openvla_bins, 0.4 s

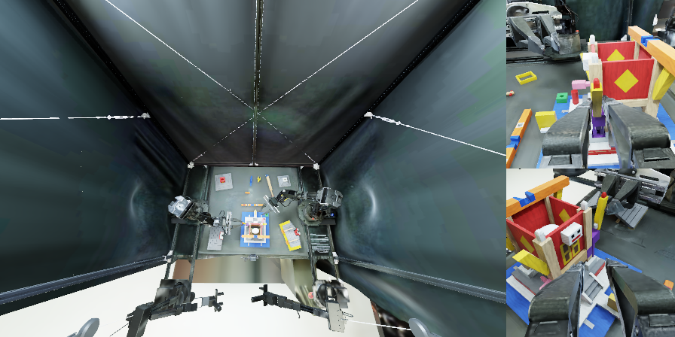R 60 318 1030, -78 63 -2, -60 -73 33, 19. L -79 391 1020, 100 4 2, -3 90 -42, 9. Camera 1234, 1 -43 -90

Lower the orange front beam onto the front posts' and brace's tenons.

128 128 128 128 128 128 80 134 130 127 128 129 129 0
